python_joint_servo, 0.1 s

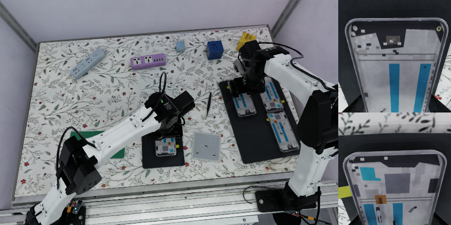R joints 11 125 98 -64 -1 5, 406 -320 37, -1 0 -100, 11 -99 0, 75. L joints -56 141 129 -79 0 -56, 261 5 50, -1 1 -100, 0 -100 -1, 76. Camera 62 1 790, 36 -2 -93, -8 -100 0
right.servo_j([0.192, 2.183, 1.710, -1.114, -0.010, 0.083])
right.gripper.move(0.075)
left.servo_j([-0.986, 2.459, 2.250, -1.377, 0.001, -0.986])
left.gripper.move(0.076)

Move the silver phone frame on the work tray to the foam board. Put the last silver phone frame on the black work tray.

right.servo_j([0.192, 2.195, 1.680, -1.074, -0.019, 0.088])
right.gripper.move(0.068)
left.servo_j([-0.985, 2.459, 2.204, -1.326, 0.005, -0.982])
left.gripper.move(0.065)
